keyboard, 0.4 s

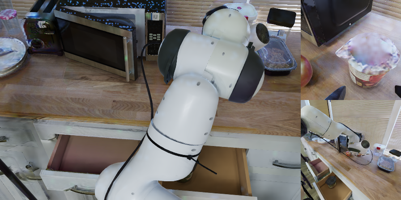R 230 782 982, -38 75 54, 82 0 57, 83. Camera 833, 0 72 69, 100 0 0

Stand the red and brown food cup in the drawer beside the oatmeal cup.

> a21 f10 w30
